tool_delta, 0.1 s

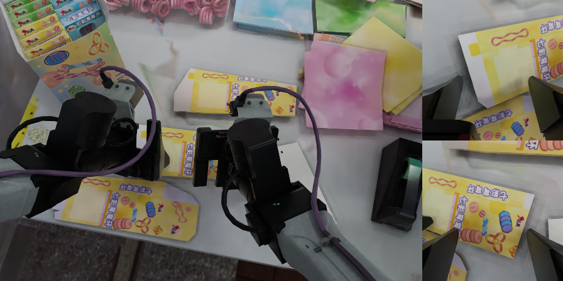R 19 654 237, -30 65 70, 95 27 15, 87. L -125 664 253, 43 72 55, 90 -28 -34, 87. Camera 697, 0 92 39, 100 0 0

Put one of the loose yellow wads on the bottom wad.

R493506500497499498500 L500499500499500500500
